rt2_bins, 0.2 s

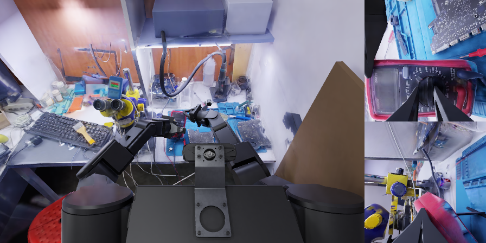R 636 50 124, 55 80 -24, 3 -30 -95, 0. L 582 94 78, 61 -48 -64, -66 15 -74, 18. Camera -126 40 865, 69 2 -73, 1 -100 -2

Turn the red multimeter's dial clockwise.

0 131 129 134 129 128 127 255 117 131 138 127 128 128 208
